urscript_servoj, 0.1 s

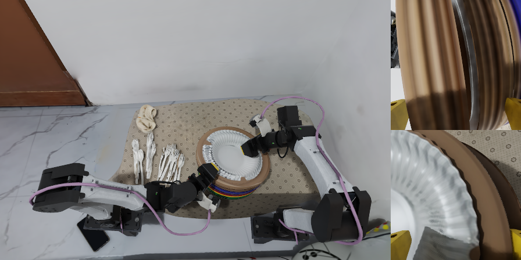R joints 8 75 57 -48 -32 -23, 273 -186 168, 27 56 -78, 65 -70 -28, 84. L joints -84 75 31 20 -35 79, 136 -37 171, 66 -68 -33, -19 28 -94, 84. Camera -159 19 965, 51 1 -86, 5 -100 2
servoj([0.1360, 1.3025, 0.9875, -0.8449, -0.5536, -0.4064]) # right
rq_move(29) # right
servoj([-1.4594, 1.3131, 0.5370, 0.3533, -0.6122, 1.3741]) # left
rq_move(29) # left

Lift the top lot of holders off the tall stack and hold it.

servoj([0.1387, 1.3032, 0.9898, -0.8413, -0.5596, -0.4077]) # right
servoj([-1.4606, 1.3078, 0.5409, 0.3625, -0.6148, 1.3663]) # left
rq_move(28) # left
